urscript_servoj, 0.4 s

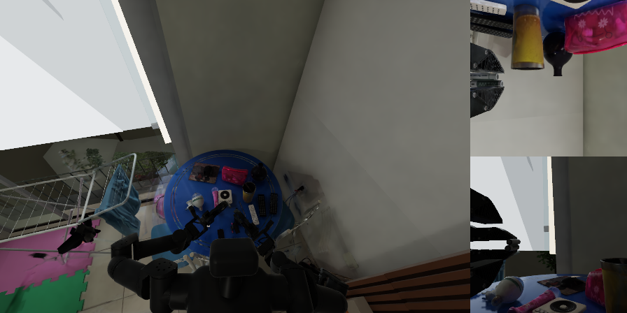R joints 3 -51 47 -130 -118 -18 7, 399 -18 197, 74 67 0, 0 0 -100, 48. L joints -45 62 -87 -121 144 -18 -22, 457 50 196, 70 -71 -1, 1 -1 100, 19. Camera -54 -2 1260, 65 0 -76, 2 -100 2
servoj([0.0460, -0.8894, 0.8143, -2.2602, -2.0655, -0.3094, 0.1270]) # right
rq_move(142) # right
servoj([-0.7770, 1.0902, -1.5271, -2.1150, 2.5082, -0.3216, -0.3891]) # left
rq_move(209) # left

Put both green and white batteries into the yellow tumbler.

servoj([0.0471, -0.8894, 0.8135, -2.2602, -2.0650, -0.3081, 0.1262]) # right
rq_move(139) # right
servoj([-0.7793, 1.0894, -1.5230, -2.1099, 2.5153, -0.3166, -0.3941]) # left
rq_move(255) # left
